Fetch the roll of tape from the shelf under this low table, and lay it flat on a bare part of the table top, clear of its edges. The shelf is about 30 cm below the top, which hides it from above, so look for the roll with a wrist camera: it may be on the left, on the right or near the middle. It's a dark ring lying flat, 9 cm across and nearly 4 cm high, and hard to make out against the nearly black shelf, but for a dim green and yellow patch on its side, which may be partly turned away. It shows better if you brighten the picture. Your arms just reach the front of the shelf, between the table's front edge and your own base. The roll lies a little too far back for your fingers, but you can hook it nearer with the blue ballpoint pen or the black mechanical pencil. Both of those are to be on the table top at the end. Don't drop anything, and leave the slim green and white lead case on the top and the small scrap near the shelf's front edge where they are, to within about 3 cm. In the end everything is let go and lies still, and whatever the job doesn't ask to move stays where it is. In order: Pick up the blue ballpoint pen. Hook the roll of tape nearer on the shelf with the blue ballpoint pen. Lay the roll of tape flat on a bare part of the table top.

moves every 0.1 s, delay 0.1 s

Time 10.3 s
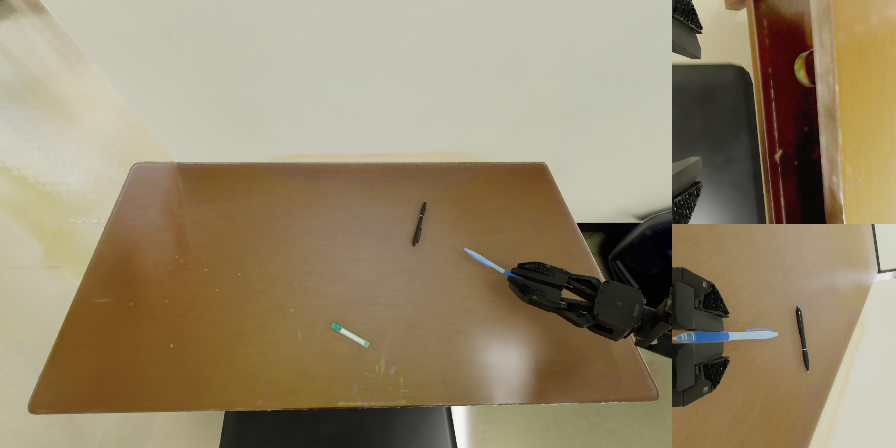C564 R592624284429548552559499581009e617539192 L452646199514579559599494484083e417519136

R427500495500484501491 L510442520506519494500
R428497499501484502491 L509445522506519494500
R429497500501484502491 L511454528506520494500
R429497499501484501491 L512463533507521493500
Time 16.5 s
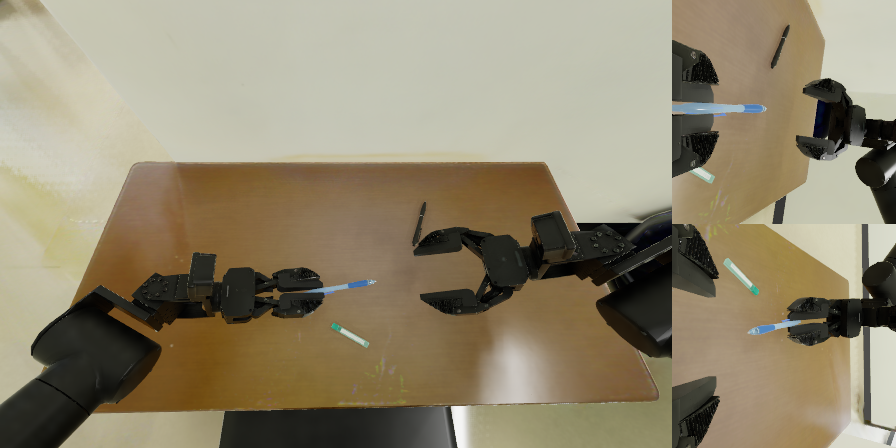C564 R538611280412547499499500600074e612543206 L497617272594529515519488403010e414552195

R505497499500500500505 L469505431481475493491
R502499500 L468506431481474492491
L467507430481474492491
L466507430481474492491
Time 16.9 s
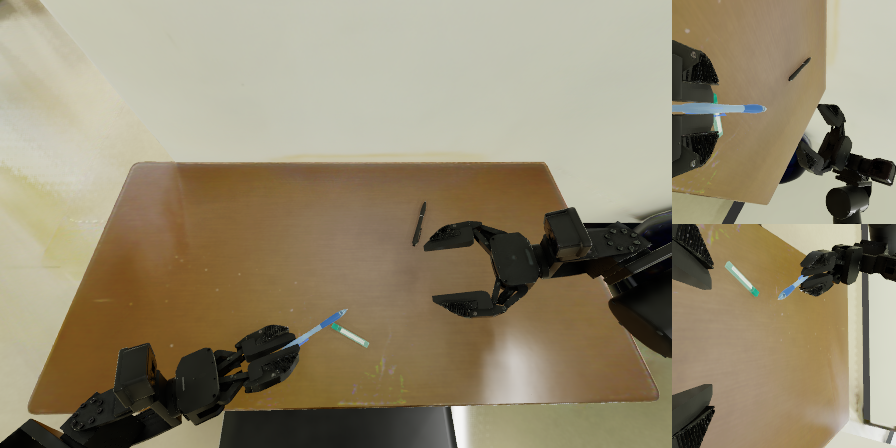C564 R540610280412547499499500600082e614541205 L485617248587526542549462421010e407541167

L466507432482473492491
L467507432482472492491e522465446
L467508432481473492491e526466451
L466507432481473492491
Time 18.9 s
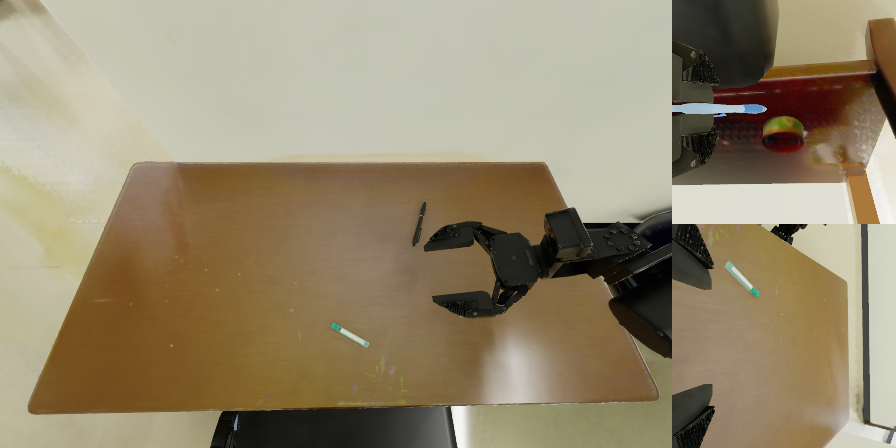C564 R540610280412547499499500600082e614541205 L448671219499567574503426567010e441546150

L499520526505498497491
L498513518503499499491
L502506508
L501502504
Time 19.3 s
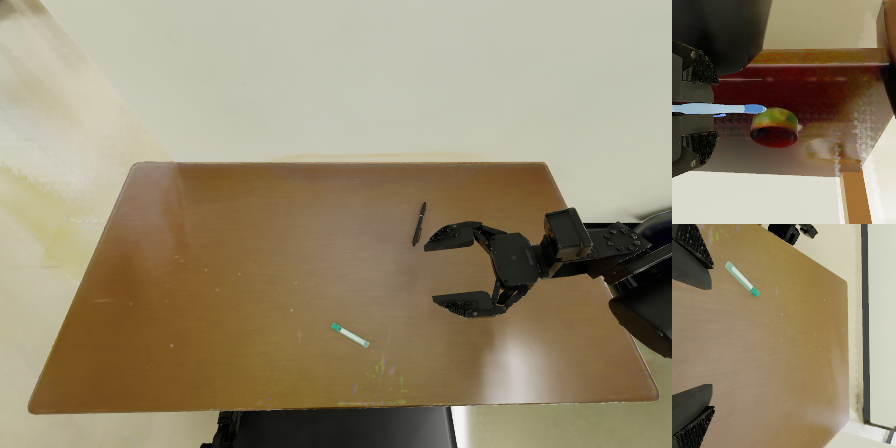C564 R540610280412547499499500600082e614541205 L447679229499562579498421562010e442555165

hold
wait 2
L501500506
L500500511
L500500525501500499491
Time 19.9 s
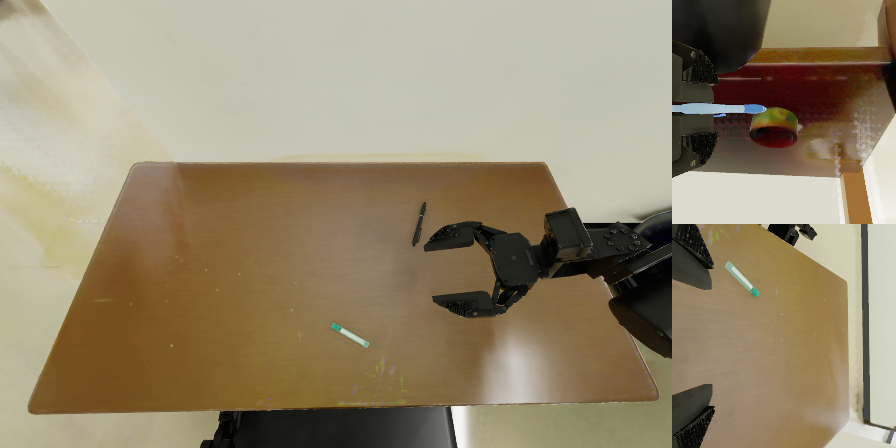C564 R540610280412547499499500600082e614541205 L447679230499562579498421562010e442556167

L499499535502501499491
L497499542
L495500542501502499491
L497503537500501499491e490506523
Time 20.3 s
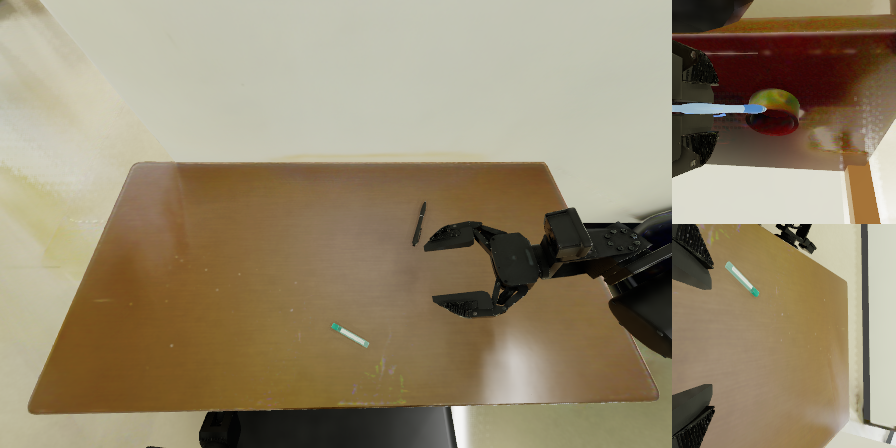C564 R540610280412547499499500600082e614541205 L447679243501561579497421561010e442557172

L496506532498501500491
L500511521495502500491
L499513516493501500491
L498511506494500500491
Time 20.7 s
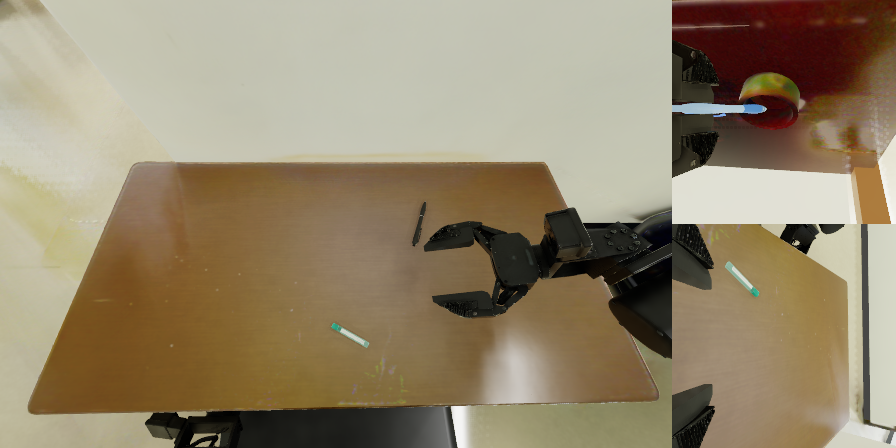C564 R540610280412547499499500600082e614541205 L446683253502565576498424565010e440559180

L499507501496500500491
L498505489496500500491
L497503484
L485502479497500501491
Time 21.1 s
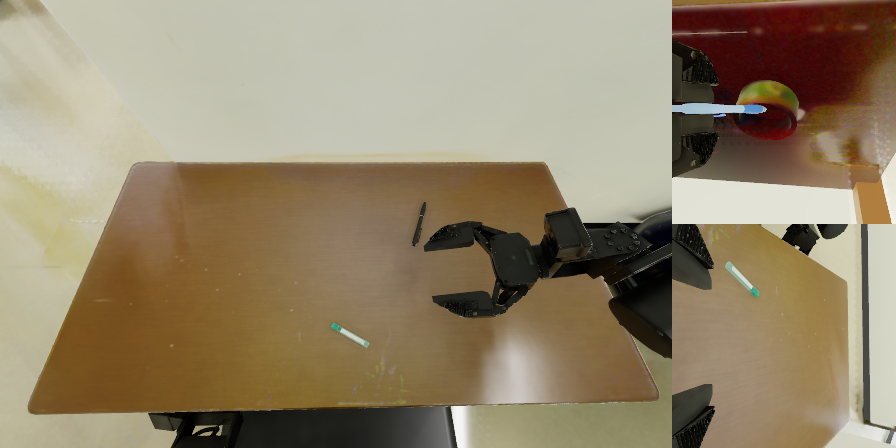C564 R540610280412547499499500600082e614541205 L446685253502568573497427569010e439560181

L474502476495500502491
L467500476495499502491e475491486
L468499477496499501491e476491487
L474498477495501501491
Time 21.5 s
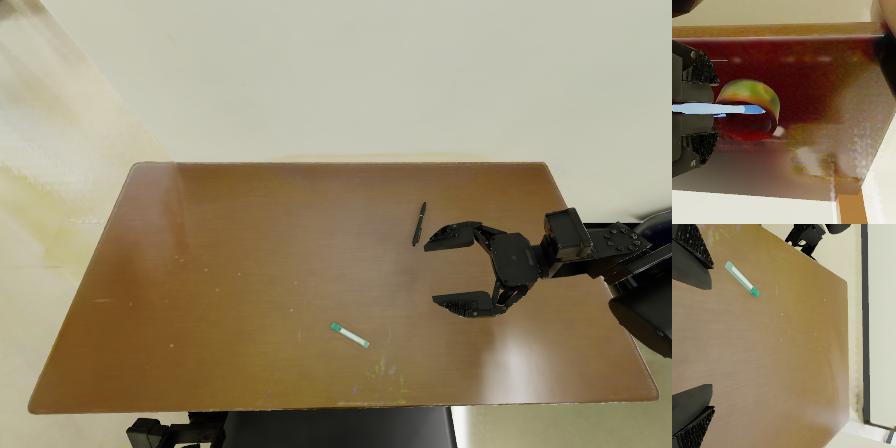C564 R540610280412547499499500600082e614541205 L437685245501572569498431572010e433557176

L477498476494501500491
L481496474494501499491
L484495473493502499491
L489496476494502498491
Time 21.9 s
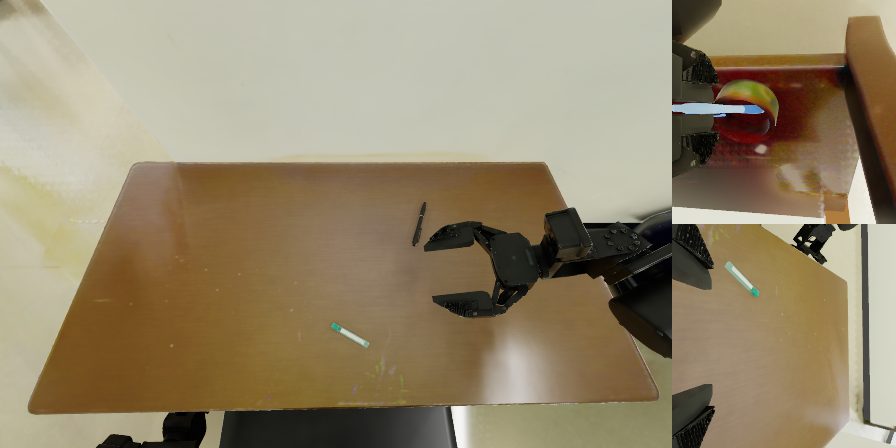C564 R540610280412547499499500600082e614541205 L429684236502578563498437578010e425553171

L491496481495502498491
L494497488496501499491
L496498492
L498499496
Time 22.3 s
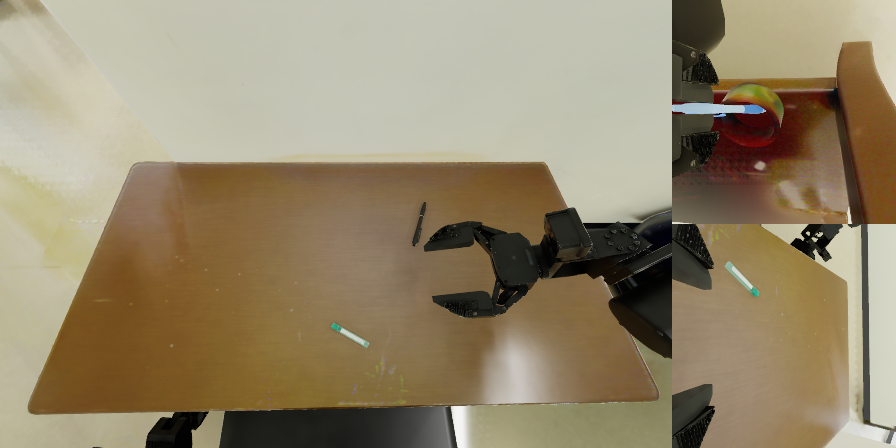C564 R540610280412547499499500600082e614541205 L426683230505581558499442582010e421550167

L498500497
L497499499
L498499499
L498500499
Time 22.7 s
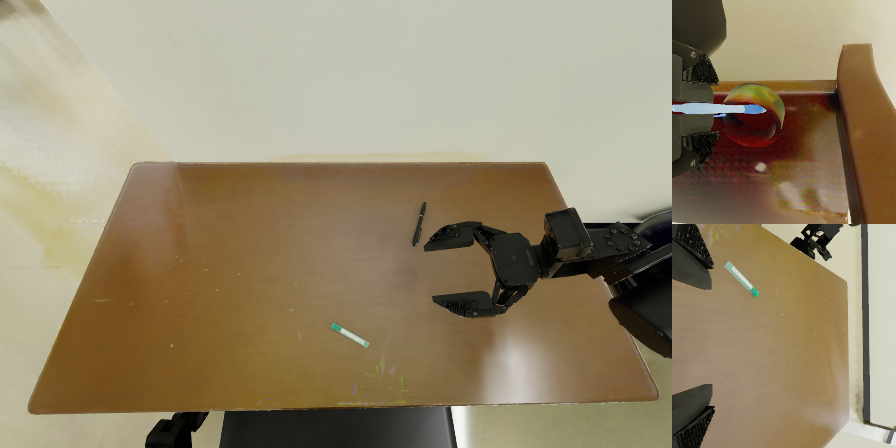C564 R540610280412547499499500600082e614541205 L426683229505582558499442582010e420549166

L498500500
hold
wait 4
L500495499
L500489497
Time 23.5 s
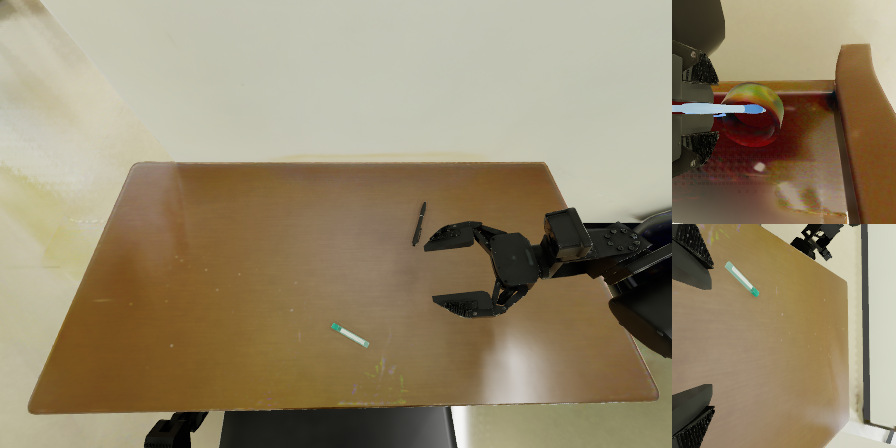C564 R540610280412547499499500600082e614541205 L426683229505582558499442582010e420548165

L500477493
L501469490
L501462476498501502491
L501460463497502504491
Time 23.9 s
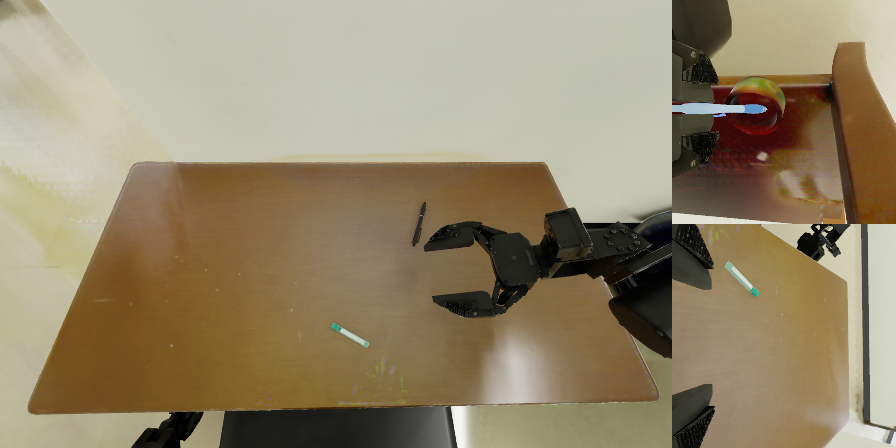C564 R540610280412547499499500600082e614541205 L425673227504582557499443582010e415541157

L502458454497503506491
L501457453497504508491
L499452464497504512491
L497449473497505515491e506460469
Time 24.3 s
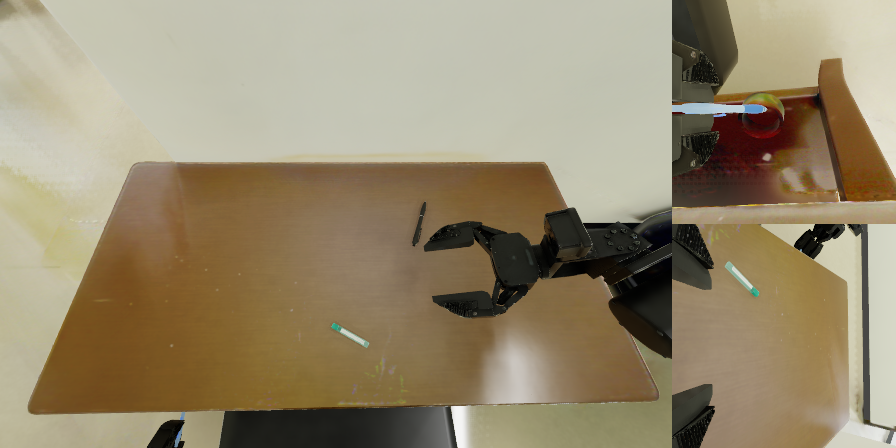C564 R540610280412547499499500600082e614541205 L425656211497584554509446584010e411525144

L497445486499506519491e513465472
L493444490500505522491
L495443495501505523491
L496444495500505523491
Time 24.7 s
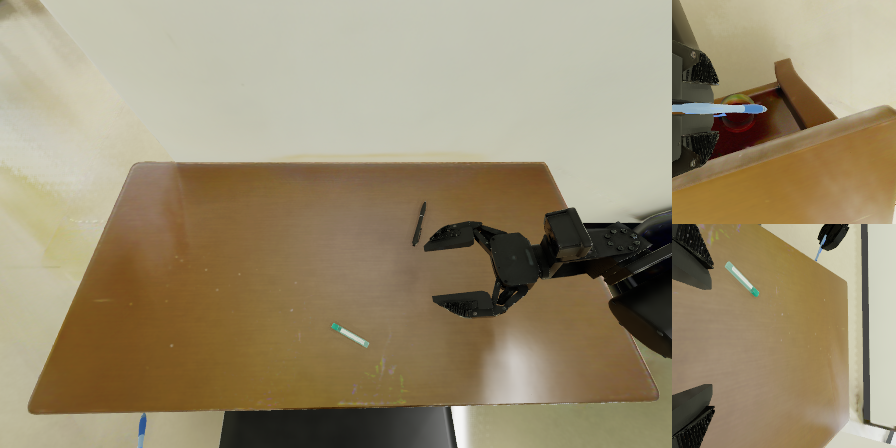C564 R540610280412547499499500600082e614541205 L421634206477581554532454583010e414513135

L496452502500505522491
L495458509500506521491
L495470522500506520491
L494478531500505519491e521514496
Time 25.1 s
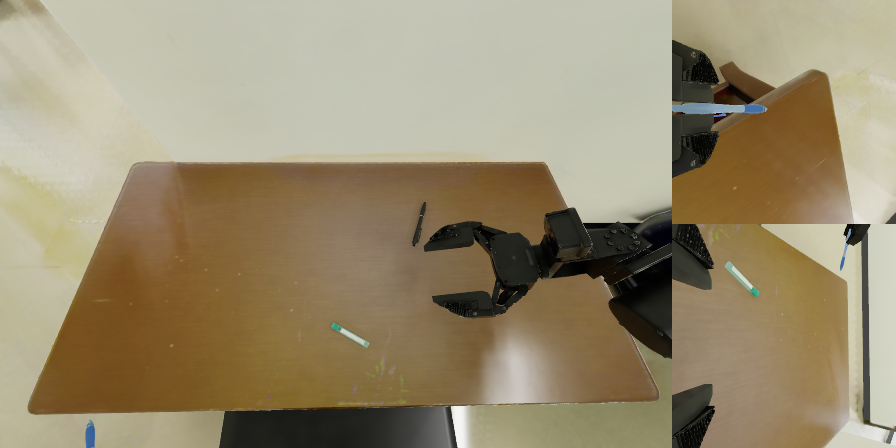C564 R540610280412547499499500600082e614541205 L418615208457570556551468580010e420509130

L494491546501504518491e522530503
L493499554502504517491
L493506563502505517491
L493509565501504517491
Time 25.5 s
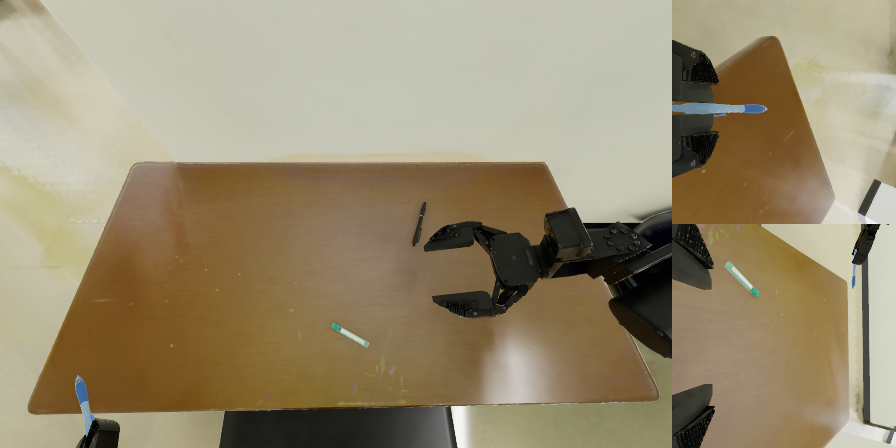C564 R540610280412547499499500600082e614541205 L416612225444558560563483576010e427520133

L494511566501504516491
L494511565501504515491
L493518550501502511491e501540539
L492525536501501506491e499532537
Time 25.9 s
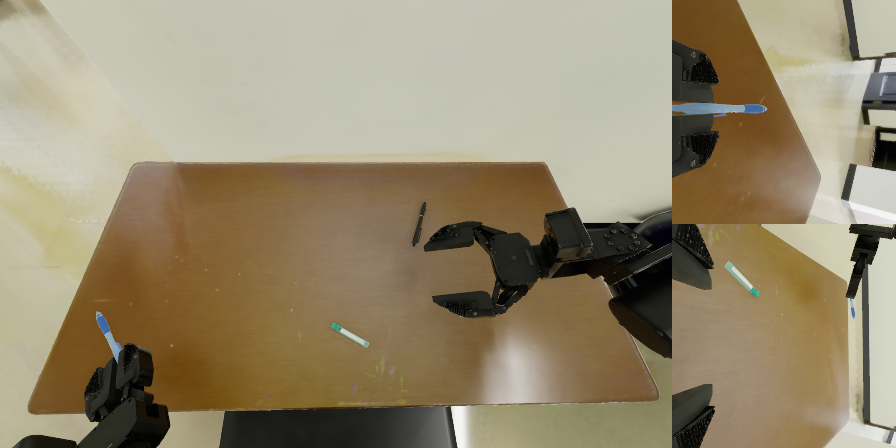C564 R540610280412547499499500600082e614541205 L413618249436544563569497572010e431539145

L495527520501502503491
L496524512
L499518504
L501511503e495506511
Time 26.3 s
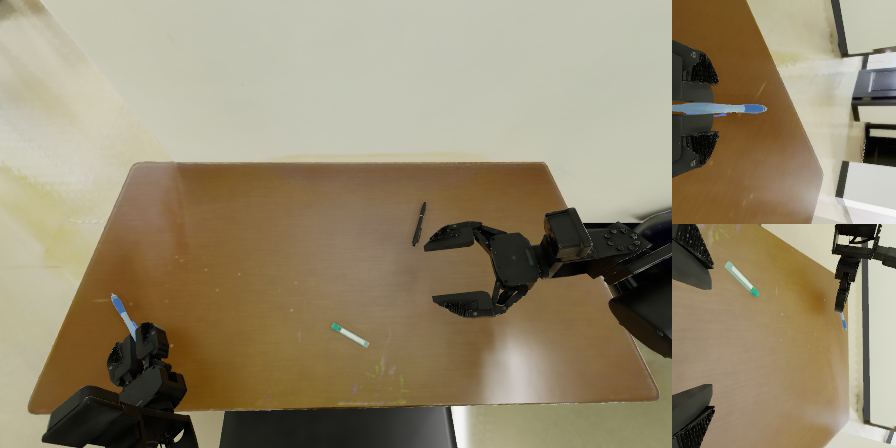C564 R540610280412547499499500600082e614541205 L410627256435540564570500571010e431547155

L502506502e491503509
L502504502
L502502501
L502501501
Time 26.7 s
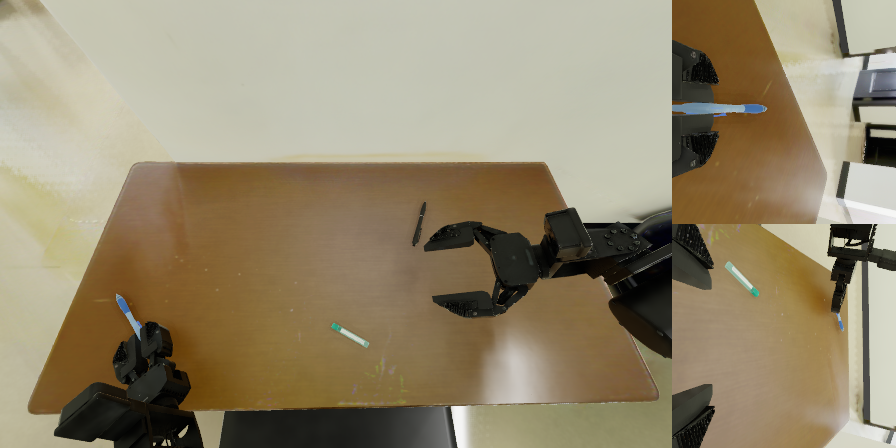C564 R540610280412547499499500600082e614541205 L410629256435540564570499571010e430548158

L502500501
L502500501
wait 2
L501500501500500500525
L500500500500500500525
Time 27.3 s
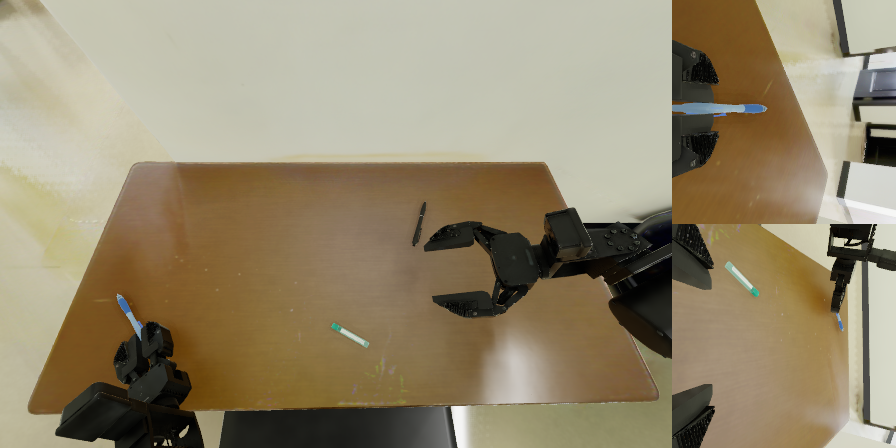C564 R540610280412547499499500600082e614541205 L411630256435541564570499571011e430549158

L500500500500500500521
L500501500499500500510
hold
hold
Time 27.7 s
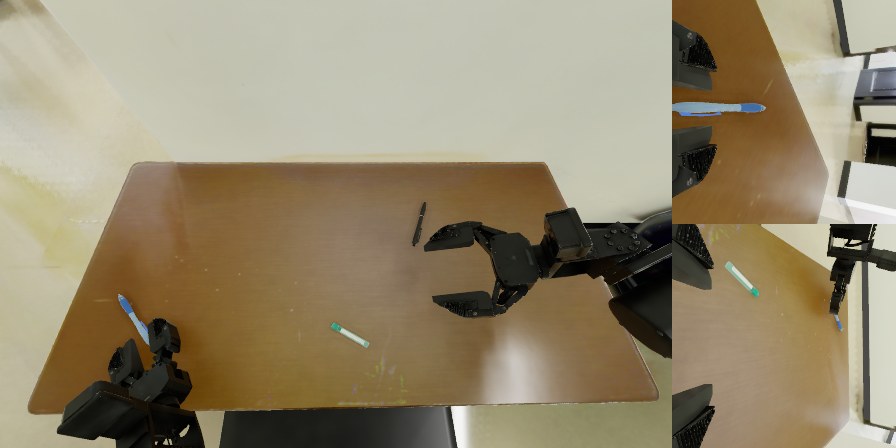C564 R540610280412547499499500600082e614541205 L411630257435541564570500571033e430549158

hold
hold
L501492498
L504484496
L507474486500499497500
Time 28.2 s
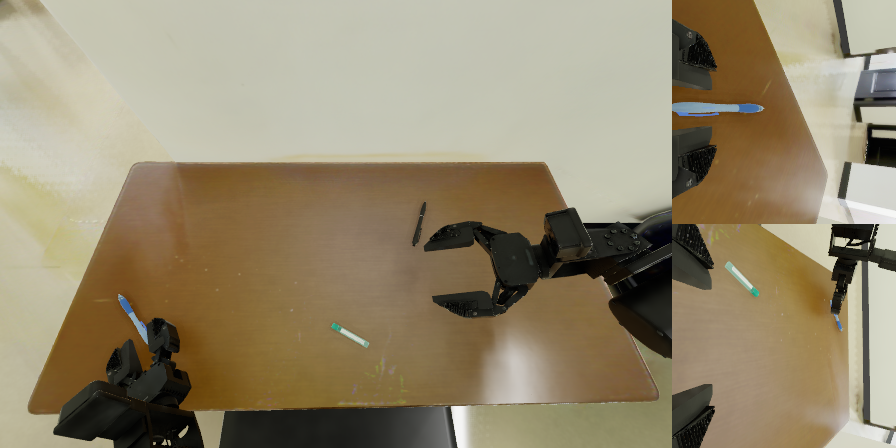C564 R540610280412547499499500600082e614541205 L411628256435541564570500571034e429547156

L510468476500498494500
L508480458498495486500
L506494445497493480500
L505500438497491478500
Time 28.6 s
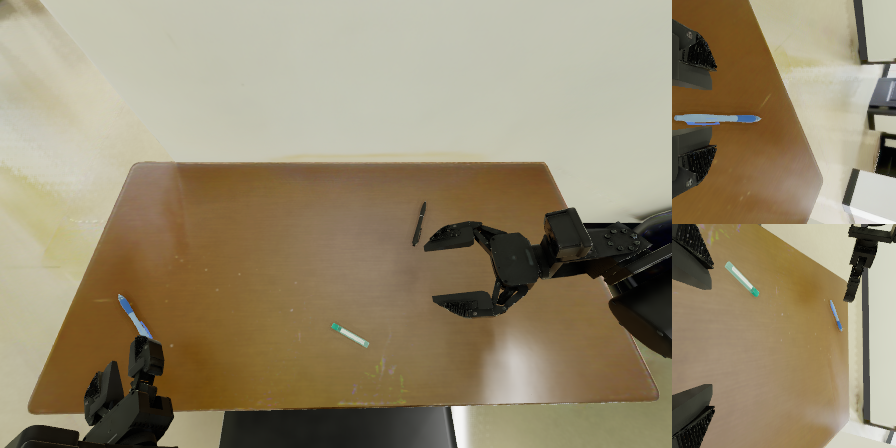C564 R540610280412547499499500600082e614541205 L414618245438551560565490575034e424537147

L506500438497491478500
L506504442496492479500
L505509447496492479500
L505519459497492480500e492474490
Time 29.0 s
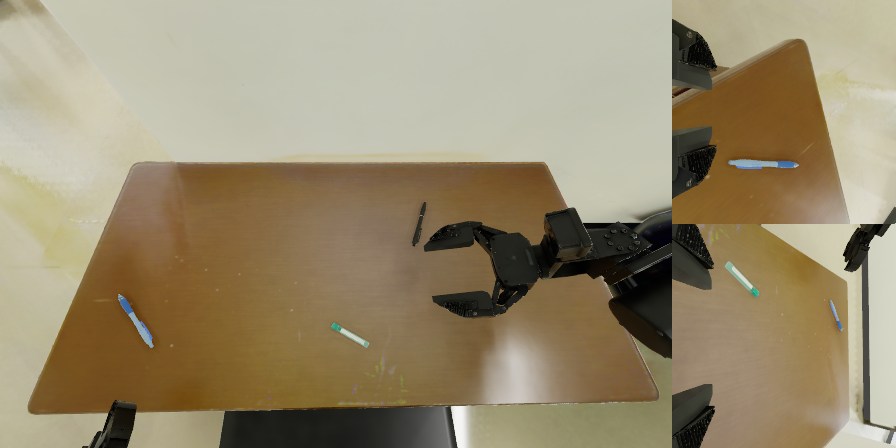C564 R540610280412547499499500600082e614541205 L416620222451571551550475583034e419522137

L506528468497492481500e495485495
L506540481498492482500
L506550491498493482500
L505556501498493483500
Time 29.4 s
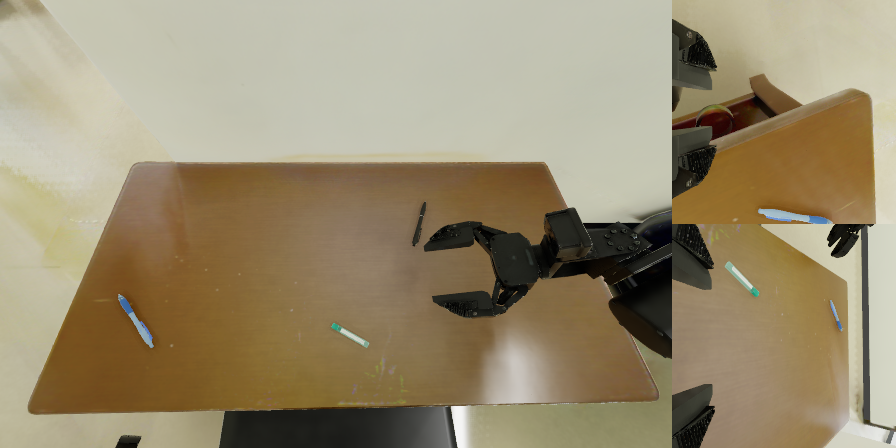C564 R540610280412547499499500600082e614541205 L420633210467584543531467589034e416518136

L505558506498493484500
L505559509499494485500
L505559510499494485500e511534520
L503557517499494487500e512537525
